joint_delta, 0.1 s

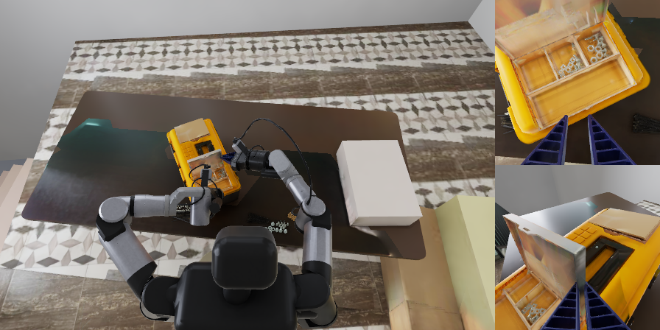R joints -83 -28 63 -37 33 -44 17, 603 88 283, 33 89 -30, 92 -38 -11, 8. L joints -96 65 -82 -125 57 75 -2, 447 131 252, 61 0 -79, -1 -100 -1, 24. Camera -93 -38 1390, 51 1 -86, 0 -100 -1

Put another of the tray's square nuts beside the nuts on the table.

R500500500500500500500495 L484398498606504587400501
